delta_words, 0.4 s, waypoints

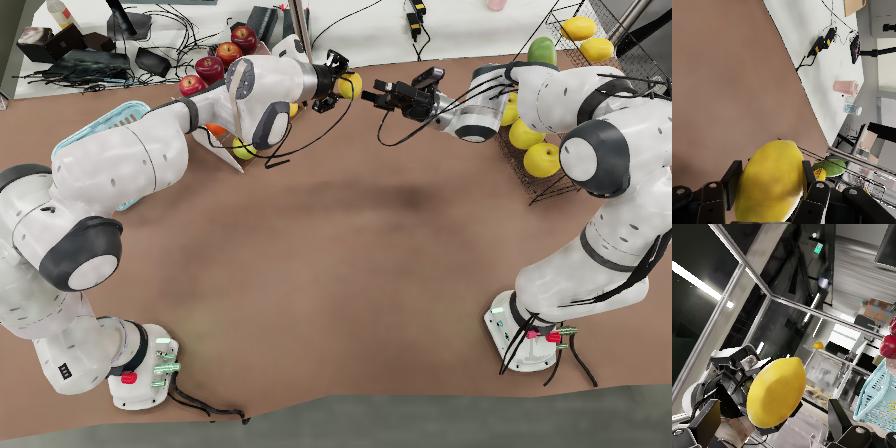R 66 759 699, -93 -35 9, -28 86 43, 89. L 11 741 700, 54 63 56, 32 -77 55, 56. Camera 1158, -2 92 40, 100 2 0

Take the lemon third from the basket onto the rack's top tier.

R left 23 up 10 away 8 tipnear 1 close 1 L right 8 down 1 away 9 ccw 1 tipright 2 close 41
